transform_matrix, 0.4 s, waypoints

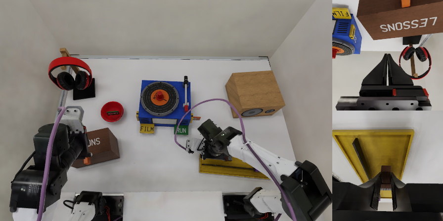R 199 -195 37, 0 1 -100, 100 -10 0, 17. L 204 300 258, 70 1 -71, -2 100 -1, 0. Camera 35 49 887, 41 -2 -91, -1 -100 2
right matrix: 0.099 0.995 0.002 0.199 0.995 -0.099 0.008 -0.195 0.008 0.001 -1.000 0.037; gripper: 0.017
left matrix: -0.710 -0.016 0.704 0.204 -0.016 1.000 0.007 0.300 -0.704 -0.006 -0.710 0.258; gripper: 0.000

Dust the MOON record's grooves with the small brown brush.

right matrix: 0.234 0.968 0.095 0.214 0.922 -0.252 0.293 -0.186 0.308 0.019 -0.951 0.132; gripper: 0.000
left matrix: -0.704 0.015 0.710 0.207 0.017 1.000 -0.004 0.296 -0.710 0.009 -0.704 0.256
